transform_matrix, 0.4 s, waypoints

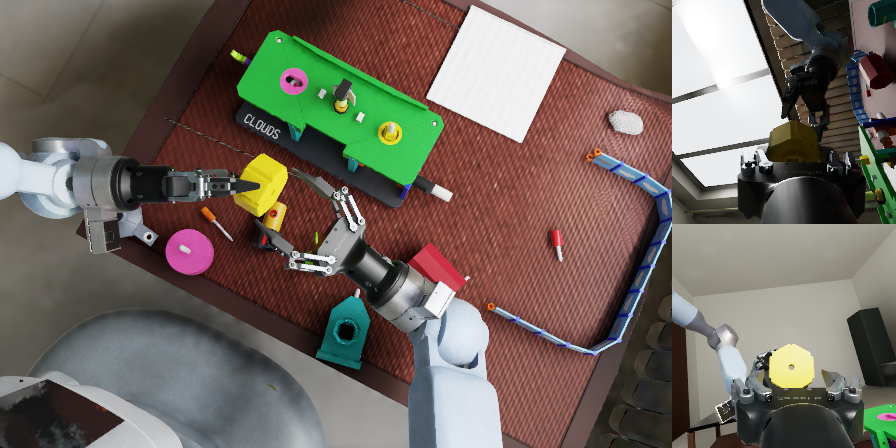R 387 -25 213, 17 94 30, 98 -12 -18, 81. L 391 -3 219, 39 -89 24, 33 -10 -94, 66. Camera 266 -169 1118, 13 7 -99, 45 -89 0
right matrix: 0.132 0.977 0.165 0.387 -0.321 -0.116 0.940 -0.025 0.938 -0.177 0.299 0.213; gripper: 0.081
left matrix: -0.860 0.325 0.394 0.391 -0.447 -0.105 -0.889 -0.003 -0.248 -0.940 0.235 0.219; gripper: 0.066

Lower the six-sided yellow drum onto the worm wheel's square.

right matrix: 0.134 0.978 0.162 0.389 -0.319 -0.112 0.941 -0.009 0.938 -0.178 0.297 0.217
left matrix: -0.858 0.323 0.399 0.391 -0.450 -0.100 -0.887 -0.003 -0.246 -0.941 0.231 0.219; gripper: 0.025
